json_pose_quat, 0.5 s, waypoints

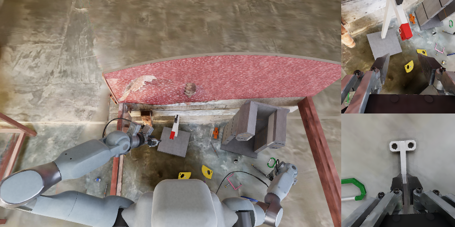R 211 -687 13, 0 -1 -100, -72 69 0, 8. L 368 99 496, 28 -50 -82, -55 -79 29, 49. Camera 53 30 1549, 40 -1 -91, -1 -100 0
{"right": {"position": [0.211, -0.687, 0.013], "rotation": [0.001, 0.392, -0.920, 0.003], "gripper": 0.008}, "left": {"position": [0.368, 0.099, 0.496], "rotation": [0.213, 0.921, -0.248, 0.210], "gripper": 0.049}}

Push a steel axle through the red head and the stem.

{"right": {"gripper": 0.000}, "left": {"rotation": [0.213, 0.922, -0.247, 0.210]}}
